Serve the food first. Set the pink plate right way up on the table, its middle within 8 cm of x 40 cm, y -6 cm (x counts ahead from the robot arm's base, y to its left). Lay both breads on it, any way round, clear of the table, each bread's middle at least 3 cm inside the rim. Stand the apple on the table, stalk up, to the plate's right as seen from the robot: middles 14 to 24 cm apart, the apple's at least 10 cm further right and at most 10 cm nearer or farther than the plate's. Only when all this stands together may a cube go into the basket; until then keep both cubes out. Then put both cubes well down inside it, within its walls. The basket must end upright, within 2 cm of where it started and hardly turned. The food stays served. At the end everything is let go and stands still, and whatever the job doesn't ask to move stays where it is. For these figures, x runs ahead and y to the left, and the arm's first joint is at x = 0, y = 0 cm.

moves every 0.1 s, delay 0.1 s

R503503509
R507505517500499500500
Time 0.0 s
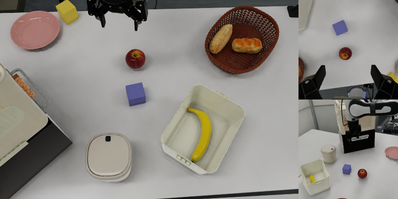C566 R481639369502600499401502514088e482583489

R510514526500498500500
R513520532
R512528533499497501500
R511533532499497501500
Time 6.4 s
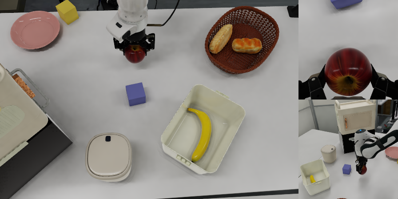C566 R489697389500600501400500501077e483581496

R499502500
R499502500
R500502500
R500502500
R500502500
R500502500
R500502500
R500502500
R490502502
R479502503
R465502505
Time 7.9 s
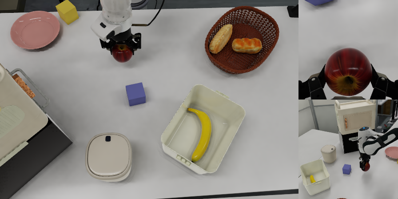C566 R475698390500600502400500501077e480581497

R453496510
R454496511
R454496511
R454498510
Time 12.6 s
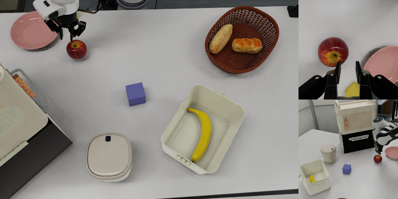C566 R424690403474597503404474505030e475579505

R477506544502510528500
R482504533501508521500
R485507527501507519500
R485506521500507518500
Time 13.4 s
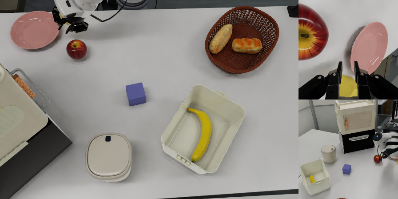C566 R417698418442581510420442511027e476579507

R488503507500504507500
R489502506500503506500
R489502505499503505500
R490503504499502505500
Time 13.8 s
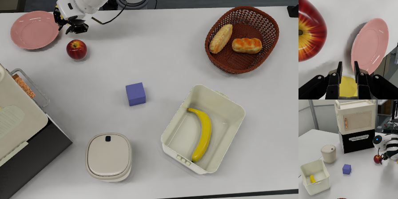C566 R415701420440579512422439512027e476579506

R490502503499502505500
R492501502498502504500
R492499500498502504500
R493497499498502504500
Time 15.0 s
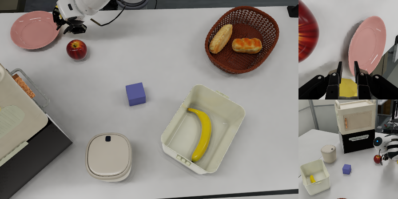C566 R413702421437577512425436514027e476579504

hold
R494506501
R488512502
R483519502
R481524503
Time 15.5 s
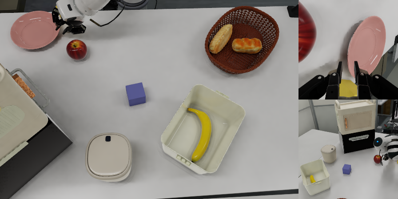C566 R411703421436576512425435514027e475580503

R482522502
R485518501
R490511499
R493505497
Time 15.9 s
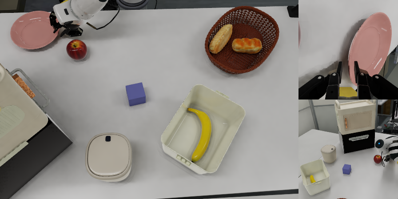C566 R407709423437576513425436514027e473581499

R495502495499500500474
R496500495499500500474
R496499495499500500475
R496500495499500500492
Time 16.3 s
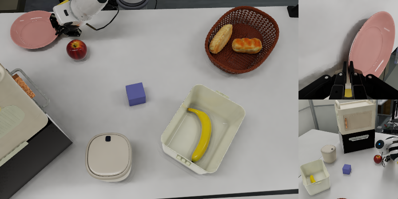C566 R406710423437576513425435514007e473581498

R498496497
R498491497
R498478497
R499466498
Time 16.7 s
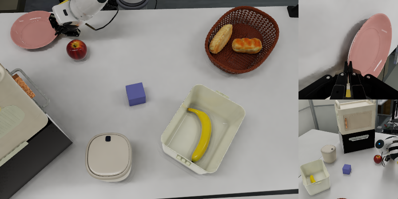C566 R406709422436576512425435514005e473581499

R499461499
R500459503
R501468505
R502478506503500499496
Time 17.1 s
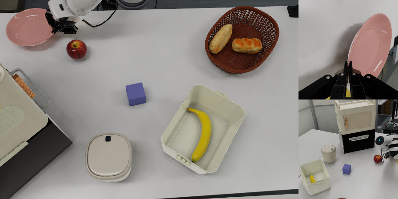C566 R405702420436576511425436516005e474580502

R503486506503500499496
R504491506504500499496
R504492506504500499496
R504491506504500499496
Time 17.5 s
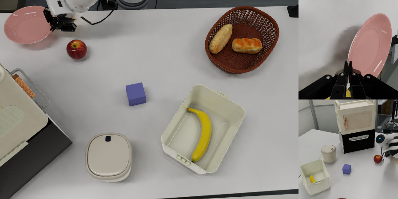C566 R405700421437577511425436516005e475579505

R503491504
R501492502
R499495501
R499498500
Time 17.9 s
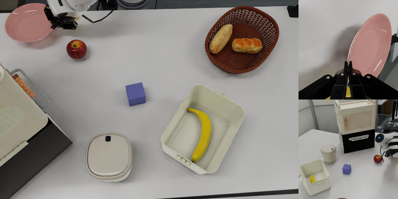C566 R406698422437577513425436514005e475579506

hold
hold
R500502499
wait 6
R508495498
R517489497
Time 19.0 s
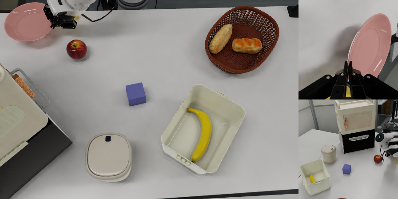C566 R406697422437577513425436514004e475579507

R529482496
R538476495
R544473495
R547474496
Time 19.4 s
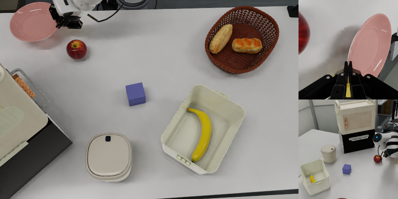C566 R414695420438577514424436514004e477579508

R547477497
R547480497
R546484497
R546486496
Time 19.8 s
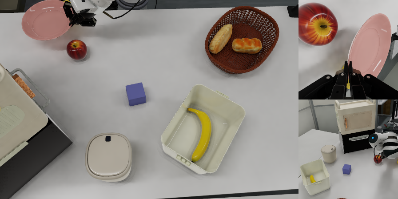C566 R428689419438577514424437512004e480578512

R547488496497501502496
R547489495497501502496
R547491495497502502496
R546492495498502501496
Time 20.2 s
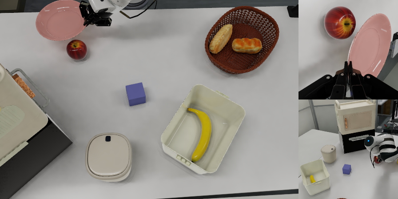C566 R443687417438577513424437512004e482578513

R546493495498502501496
R546495494498502502496
R546498492498502502496
R546501491498503502496
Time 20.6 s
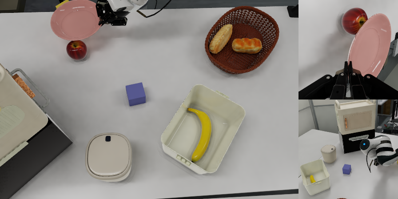C566 R458686416438578512423437512004e484578513

R546505490499503502496
R546507490499503502496
R546511490499503502496
R545514490499503502496
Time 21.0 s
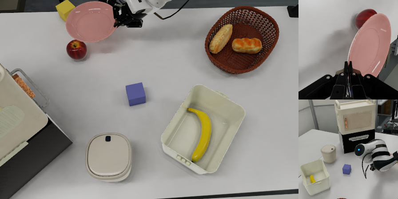C566 R472687415438577512423437512004e486579508

R542519490499503502496
R540524490499503501496
R532531491499503501496
R523534492499503501496
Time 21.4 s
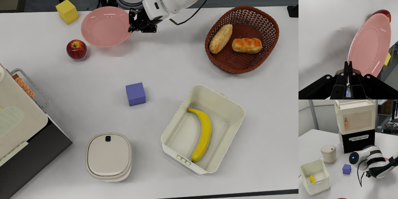C566 R485692413438577512423437511004e488580501

R515531493498503501496
R509528492498503501496
R505524491497502501496
R503521491496501501496
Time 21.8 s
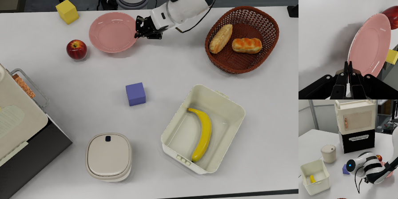C566 R489701413437577515424436512004e490582493

R502518491496500501496
R501515491495500501496
R501510491495500500496
R500509491495500500496
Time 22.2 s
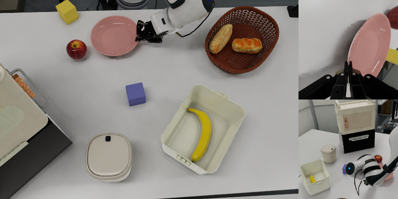C566 R490706413437576516424436512004e491584490

R500509492496500501496
R499511492496500501496
R499511492496500501496
R499509492496499501496
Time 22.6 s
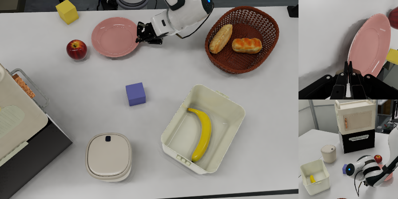C566 R490708413437576516424436512004e491584489

R499507492496499500496
R500506492496500500523
R500506492496500500523
R500506492496500500523
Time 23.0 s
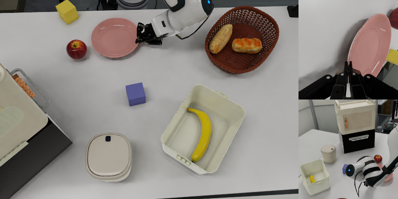C566 R490709413437576516425435512011e491584488

R500506492495500500509
R500504494496500500500
R499503496
R498501499
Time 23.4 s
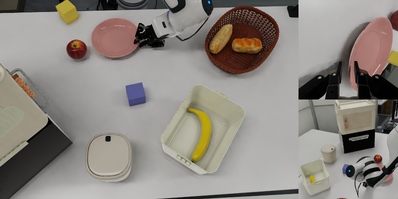C566 R490710411437577513425436514027e491585487

hold
hold
hold
hold
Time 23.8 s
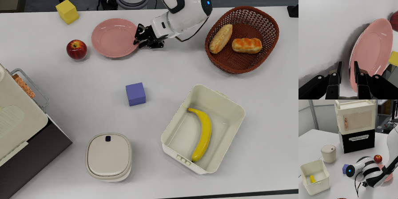C566 R490710411437577513425436515027e491585487

hold
hold
hold
hold
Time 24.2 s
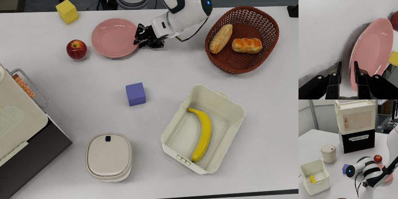C566 R490710411437577513425436514027e491585487

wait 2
R506491499
R513483498
R522472496
R529463496501499500500
R534458498504494497540
R537457500507487495540
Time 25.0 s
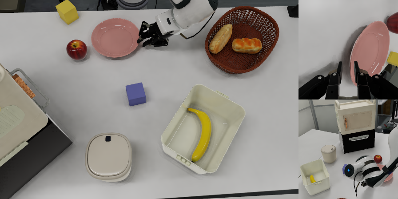C566 R495705409437577509424437515027e492584489

R539459502510482493540
R539461504511480493537
R543467505511479492524
R546474505511478492511
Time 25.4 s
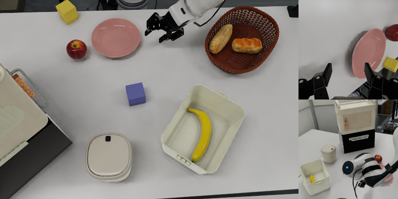C566 R506694407441581502419441499073e492582495

R549481505511478492500
R551486503511477492500
R553490501511477491500
R554493500511477490500
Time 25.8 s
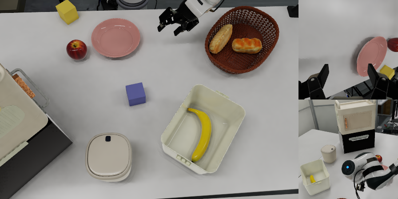C566 R519689408447585496418447477078e493581500

R554495500511477490500
R555496499510477490500
R556498499510477490500
R557499499511477490500
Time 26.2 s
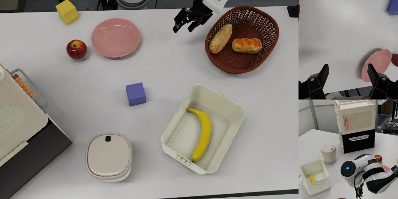C566 R534687408456589491422456456078e494581500

R558501498511477490500
R558502497511476491500
R559504497511476491500
R559505497511476491500
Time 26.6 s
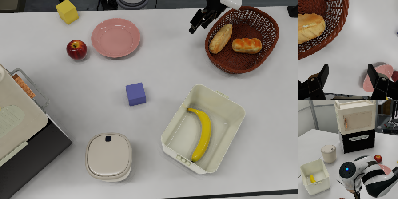C566 R548686408465593488431466436078e496581499

R560506498512477490500
R560506497512477490500
R560507497511476490500
R560509497511476490500
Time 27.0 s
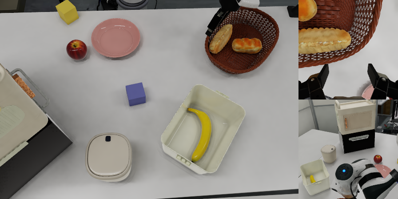C566 R563687408476596488445476420078e498583495

R560511497511476491500
R561512497511476491500
R561515497511476490500
R559516497511477490500
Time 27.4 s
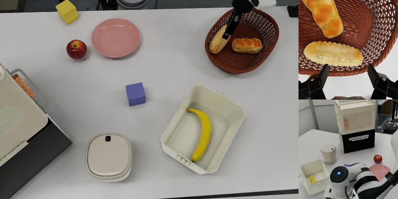C566 R577688408486599490463486408078e501586490

R545514497509483493500
R541515497508484494500
R538514498508485494500
R536514499508486494500
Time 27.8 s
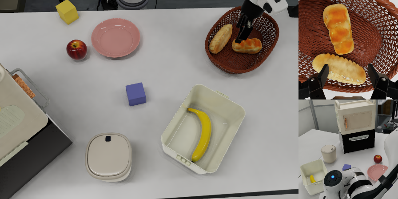C566 R588692407493600494478493403078e504589483

R533513500507488494500
R529512499506491495500
R525512500505494497500
R522511500504495498500
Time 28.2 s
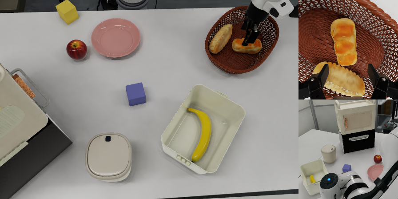C566 R595695407497600497487497401078e505592479

R521510500504496498500
R520510499503497498500
R519510499503497499500
R517510498503497499500
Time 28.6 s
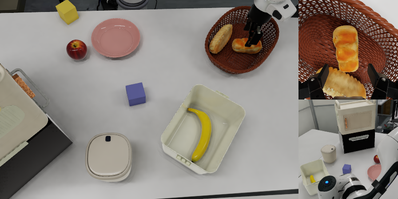C566 R598696407499600498488498401078e507594477

R514508498502497499500
R511507498502498500500
R509506498
R508505498
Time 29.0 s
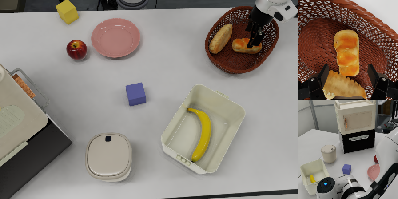C566 R600697407500600499489499401078e508595476

R508505498
R506505498
R503504498
R500502499
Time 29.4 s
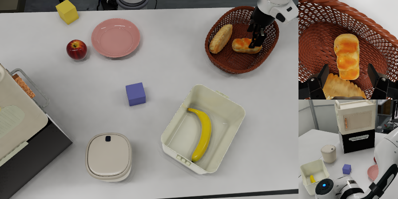C566 R602698407500600500490500401078e509596475

R498500500
R497498501
R498497502
R498498502
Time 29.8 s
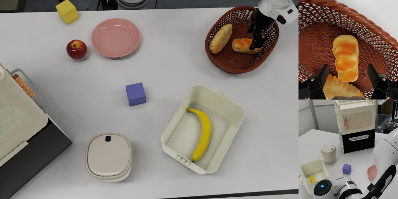C566 R602699406499600500490500400078e510597474

R498498502
R498499502
R498499502
R499499502
R499499502
R499508502
R499517502
R499528502
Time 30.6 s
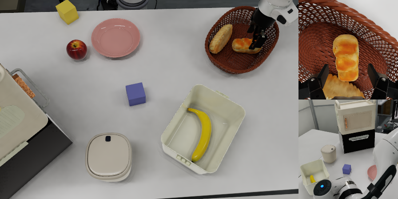C566 R602699407499600501491501400078e510597474

R500536501
R503535498
R504530497
R505521496
